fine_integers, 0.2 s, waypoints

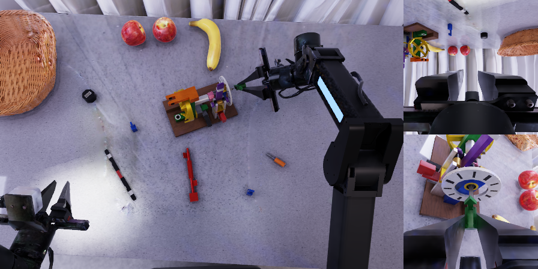R 537 -128 87, 15 81 -57, 77 27 58, 14. L 256 284 191, 91 -9 -41, 10 100 0, 25. Camera 156 -5 766, 34 -1 -94, -3 -100 0
53685,-12768,8709,-11926,-22676,-12859,1410,25551,28405,19122,986,19898,-571,2496

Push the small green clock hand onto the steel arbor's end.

53766,-12390,8820,-11901,-22753,-12887,56,25616,28425,19167,953,19880,-604,2497
